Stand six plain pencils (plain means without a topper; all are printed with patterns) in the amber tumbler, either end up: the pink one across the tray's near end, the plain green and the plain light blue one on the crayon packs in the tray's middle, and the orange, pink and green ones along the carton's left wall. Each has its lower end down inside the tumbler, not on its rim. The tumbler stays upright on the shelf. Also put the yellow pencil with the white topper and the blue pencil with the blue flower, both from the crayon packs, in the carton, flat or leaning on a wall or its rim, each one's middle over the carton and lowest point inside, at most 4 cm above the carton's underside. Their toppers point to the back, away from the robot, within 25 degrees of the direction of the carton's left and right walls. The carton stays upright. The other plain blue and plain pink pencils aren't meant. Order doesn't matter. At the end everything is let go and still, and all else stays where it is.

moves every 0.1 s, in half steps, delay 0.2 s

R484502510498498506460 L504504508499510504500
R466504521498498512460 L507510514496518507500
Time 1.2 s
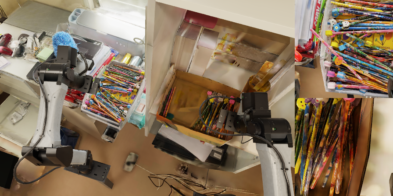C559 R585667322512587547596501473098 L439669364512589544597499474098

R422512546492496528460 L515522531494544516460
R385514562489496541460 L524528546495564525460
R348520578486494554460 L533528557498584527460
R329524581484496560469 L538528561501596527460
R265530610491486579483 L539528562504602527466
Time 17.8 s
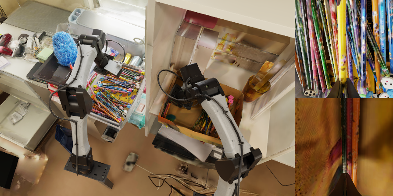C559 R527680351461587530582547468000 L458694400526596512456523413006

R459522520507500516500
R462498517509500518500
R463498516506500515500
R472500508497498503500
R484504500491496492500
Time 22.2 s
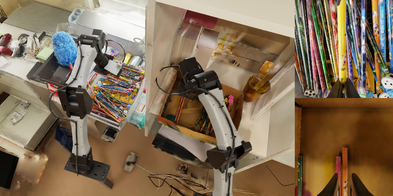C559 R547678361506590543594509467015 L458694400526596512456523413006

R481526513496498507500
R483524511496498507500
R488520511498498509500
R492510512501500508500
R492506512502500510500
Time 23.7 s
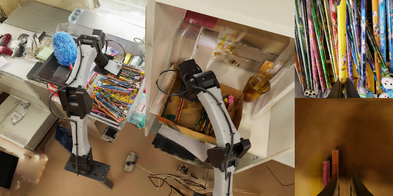C559 R549684361509593537595504468015 L458694400526596512456523413006

R482516509498500509500
R482516509498500509500
R482516509498500509500
R482516509498500509500
R482516509498500509500
R482516509498500509500
R482516509498500509500
R482516509498500509500
R483496514504500511500
R483476520511500512500
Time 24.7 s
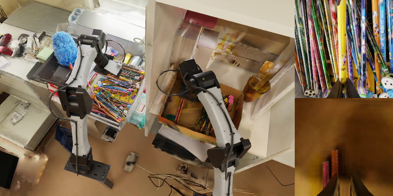C559 R550684361509593537595504468015 L458694400526596512456523413006

R473476519512498510500
R462476517511494509500
R466480513509494508500
R471486510508496506500
R479504498499496502500
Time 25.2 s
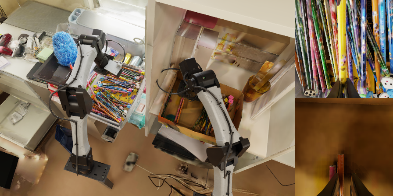C559 R548684363506592538595507468015 L458694400526596512456523413006

R482520493493496499500
R482520493493498499500
R484518494494498500500
R495510490496500499500
R508504488497502500500
R510508488494502500500
R509512486493502499500
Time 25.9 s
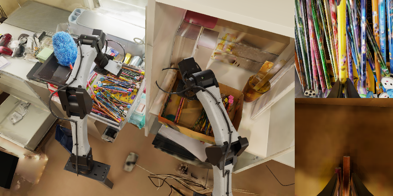C559 R547685364505592539595508469015 L458694400526596512456523413006

R505512488493502499500
R506512487491502498500
R506512487491502498500
R506510487491502498500
R505510488491502498500
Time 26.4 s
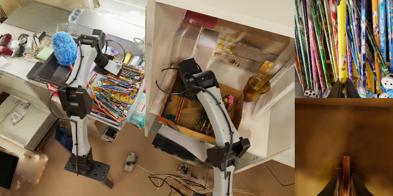C559 R547685364505592540595509469015 L458694400526596512456523413006

R505510488491502498500
R505510488491502498500
R505510488491502498500
R505510488491502498500
R505510488493502499500
R505510488493502499500
R505510488493500499500
R505510488493500499500
R505510488493500499500
R505510488494500498500
R491486498503500505500
R479462506512498513500
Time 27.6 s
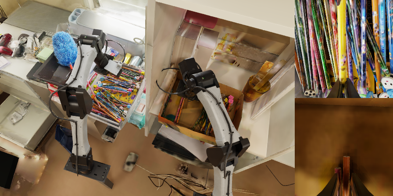C559 R547685364504592539595509469015 L458694400526596512456523413006

R483470520512500513506
R490480533511502512506
R495484543514504509500
R499480541516504509500
R498494527509502505500
R496514520504502501500
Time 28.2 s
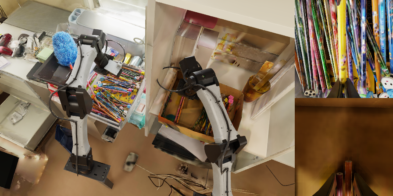C559 R547686365502593537594511467021 L458694400526596512456523413006

R496518520503502500500
R496524520500502500500
R496524520
R496524520
R496524520
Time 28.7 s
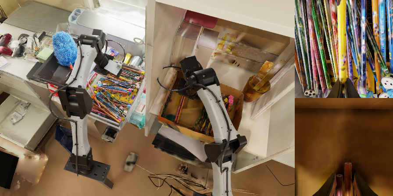C559 R547686365501593537594512467021 L458694400526596512456523413006

R496524520
R496524520
R496524520
R496524520
R496522520
R496524520
R496524520
R496524520
R496524520
R494524519
R496524520
R496524520
R484500507503498505500
R473478495505496512500
R478474510515498504500
R485468527525502498500
R491468532531504495500
R495466537533506492500
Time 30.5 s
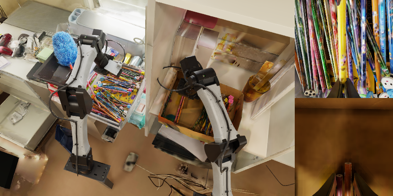C559 R547686365501593537594512467021 L458694400526596512456523413006

R495466537531504495500
R495466537528504498500
R494470526521502502500
R491474516515500504500
R491474514513500506500
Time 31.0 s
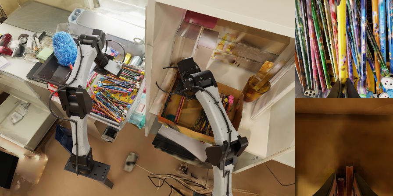C559 R547686366506591542594509467021 L458694400526596512456523413006

R491474514513500506500
R491474514513500506500
R491474514513500506500
R490474515513500506500
R490474515513500506500
R491474514513500506500
R491474514513500506500
R491474514513500506500
R491474514513500506500
R491474514513500506500
R491476514512500505500
R494476510510500503500
R496478505509500502500
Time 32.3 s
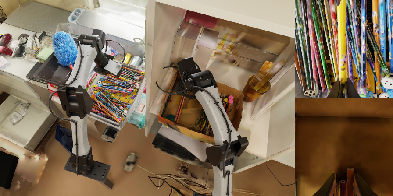C559 R547686367506590543594509467021 L458694400526596512456523413006

R496478505509500502500
R497478503509500502500
R499480502507500501500
R498478499507500501500
R498478499507500501500
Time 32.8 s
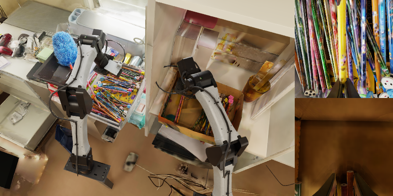C559 R546685368505589545594511467021 L458694400526596512456523413006

R498478499507500501500
R498478499507500501500
R498478499507500501500
R498478499
R489500501499498504500
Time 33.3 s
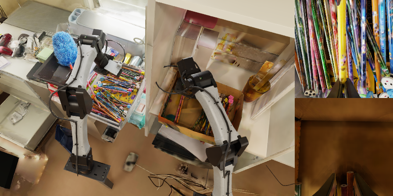C559 R546685369505589545594511467021 L458694400526596512456523413006

R475524505494498508500
R476522503495498506500
R479522503495498506500
R482520506495496503500
R483522504495496503500
R483520504495496503479
R486522504495496503479
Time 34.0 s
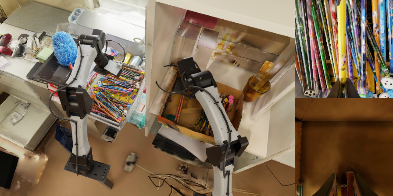C559 R546685369504589545593513466021 L458694400526596512456523413006

R486520504496498502488
R486520504496496502489
R487520502494498500489
R489522504
R487520502494498500490
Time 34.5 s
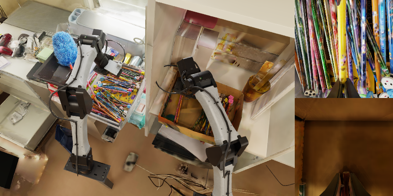C559 R545685369503589545593514467012 L458694400526596512456523413006

R496496502500498503490
R500472500507498504490
R506456490507496504490
R511440478509496502490
R519416474512496502490
R526394472520494501490
R553370474528492492490
R577368471530492483490
R598360468533488473490
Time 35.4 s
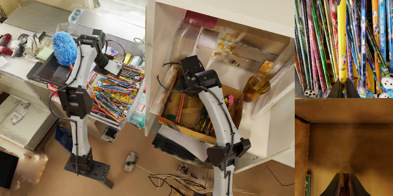C559 R547679367501588548593517468012 L458694400526596512456523413006

R612356464534486466490
R620350470541492461490
R620348481546498461490
R626360478548512462490
R633370476549524463490
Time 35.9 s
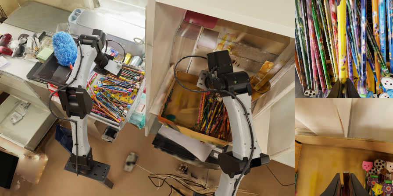C559 R566657363509577563596511473012 L458694400526596512456523413006

R636388463548538468490
R636390460553546471490
R608402465548540478490
R582410475542532481490
R546428489533520486490
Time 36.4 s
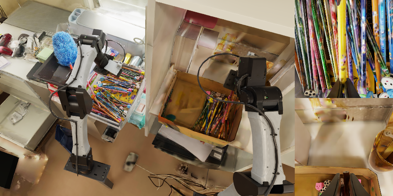C559 R591642356534559574590502457012 L458694400526596512456523413006

R525448495522510490490
R504468498512502495490
R493480499506496500490
R494482498
R494482498
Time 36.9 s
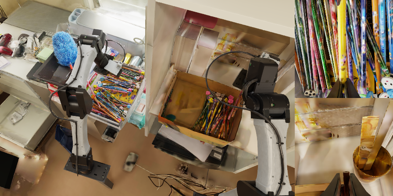C559 R598637355543549576586503449012 L458694400526596512456523413006

R495482496
R497482497
R498480496
R498480496
R498480496
R498480496
R498480496
R498480496
R498482496
R498484496
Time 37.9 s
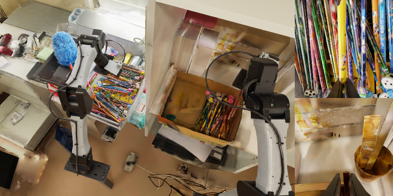C559 R597637355542549577587504450012 L458694400526596512456523413006

R500488497
R500488497
R500488497
R500488497
R500488497
R500488497
R500488497
R501488496
R503490497
R503492497
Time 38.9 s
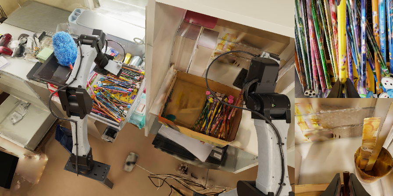C559 R597636355542548577587504451012 L458694400526596512456523413006

R501494498
R500494497
R500496497
R503496497
R503496497
R501496498
R500496497
R500496497
R503496497
R503496497
R518474507509506486490 L506490484500504506495
R531454519515508476490 L512482468504506511495
R551414538529508456490 L516460425508514525495
R564386557538508440490 L522436387516522537495
R562368576544500427490 L519418369525526542495
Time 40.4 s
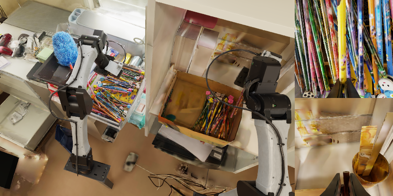C559 R599632356545542579587500451011 L459694397524596511454521414006

R550364589544492420490 L507416365529526543495
R563402587543514431490 L502430374528522535495
R581442581544538445490 L507442383528520526495
R575500569538542467490 L524448392525518508495
R565532553535540483490 L538446396522518495495
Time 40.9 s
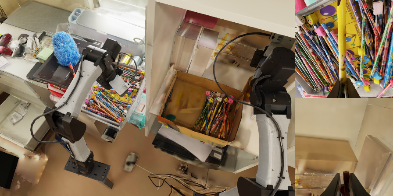C559 R610609368556499583581480445011 L466678370509597524432523430006

R545548527526528494490 L552442398518514479495
R531548510520518498490 L562442398512512468495
R519556503516510503490 L568450411503500463495
R514566502510506506490 L572456422495488459495
R510570501508502506490 L577462440488470458495
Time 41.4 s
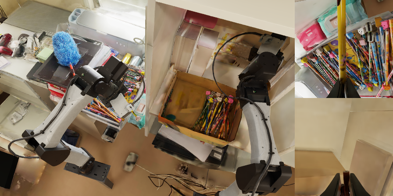C559 R619617377568483571568480430011 L475667348520592534424536447006

R508564496506500508490 L583462452485456456495
R508558494508500506490 L591460470485436453495
R508554491508500506490 L597464485482422453495
R508530488509500505490 L607470501479410451495
R506510487509500505490 L612474511477402449495
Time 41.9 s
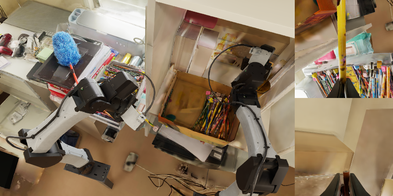C559 R620635379570487570567479429011 L491659330539587531442549435006

R498494493507496501490 L615470519478398442495
R493498499503490500490 L617464526482398438495
R494502500501492498490 L619460543484400432495
R494504500500492500490 L623458556487402429495
R497504497 L623462575488406427495
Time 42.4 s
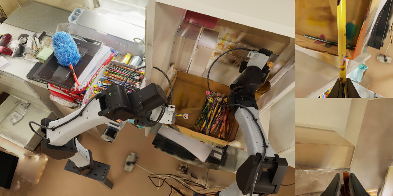C559 R620638379570487571568479429011 L512657328542582539494545411006

R498504499 L619466585488408427495
R498504499 L609482582480414431495
R500506497 L599494575475418434495
R500506497 L580520560464422441495
R500506497 L566540546455426448495
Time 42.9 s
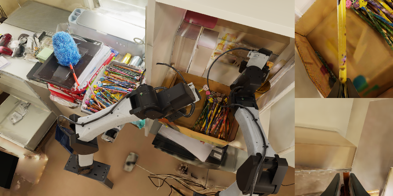C559 R620637379569487571568479430011 L532656336545573552547530417006

R500506497 L552562525444430458495
R498506496 L542576509434434463495
R500504497 L528584500436444477495
L518584497441454487495
L514576499451470496495
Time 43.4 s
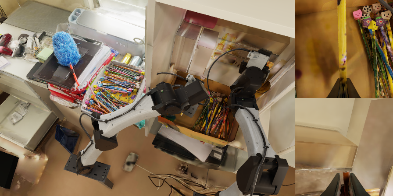C559 R620638379568487572569479431011 L545666342543577547582488445006

L507574498459482502495
L506570502466492506495
L506572505469498508495
L506562505479500509495
L508548506488498508495
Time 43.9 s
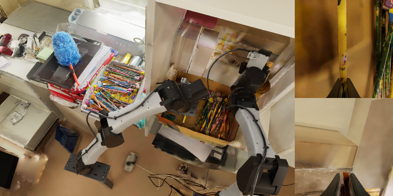C559 R620638379567487573570479431011 L546678340539588528589473462006

L508532506495498506495
L508522509
L507516511
L508512512
L507512514
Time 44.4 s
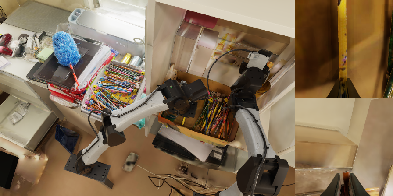C559 R620638379567487573570479431011 L546684339536591521589473464006

L507512514
L507512514
L507512514
L507512514
L508512515
L507512514
L507508514
L505504512
L505504512
L505504512
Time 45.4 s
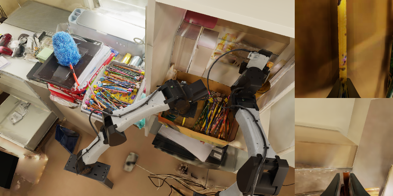C559 R620638379567487573570480431011 L546685339535592520589474464006

L505504512
L505504512
L505504512
L505504512
L505504512
L505504512
L504504511
L502504513
L502504510
R498508496 L504504511503498500517
R498516493 L501504511503498500517
R498514496500500500519 L502490513510496498513
